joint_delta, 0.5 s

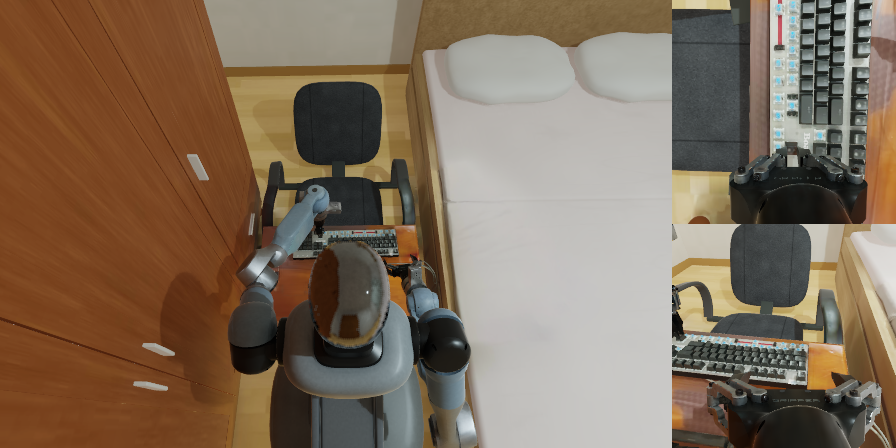R joints -89 80 30 116 6 -31 -5, 410 -205 140, 79 13 -60, 15 -99 -2, 104. L joints 13 -81 17 -51 48 29 78, 554 94 47, 1 -1 -100, -100 -2 -1, 14. Camera -166 15 1526, 46 1 -89, -1 -100 -1

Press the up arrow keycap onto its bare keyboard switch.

L494505523504477505489497
